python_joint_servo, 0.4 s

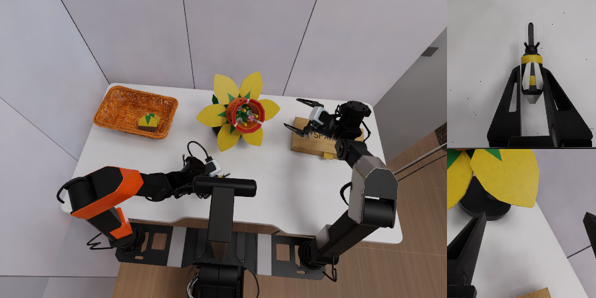R joints -3 98 -61 -18 59 -45, 401 -204 214, 52 83 -20, 81 -40 42, 88. L joints -57 94 -34 -20 2 2, 207 32 44, 40 -60 -69, -83 -56 -1, 19. Camera -106 -4 889, 46 2 -89, 8 -100 1
right.servo_j([-0.055, 1.705, -1.065, -0.309, 1.029, -0.783])
right.gripper.move(0.088)
left.servo_j([-0.999, 1.639, -0.591, -0.343, 0.039, 0.043])
left.gripper.move(0.019)

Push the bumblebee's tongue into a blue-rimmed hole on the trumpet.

right.servo_j([-0.055, 1.701, -1.063, -0.311, 1.027, -0.783])
right.gripper.move(0.089)
left.servo_j([-0.979, 1.626, -0.612, -0.315, 0.006, 0.051])
left.gripper.move(0.005)
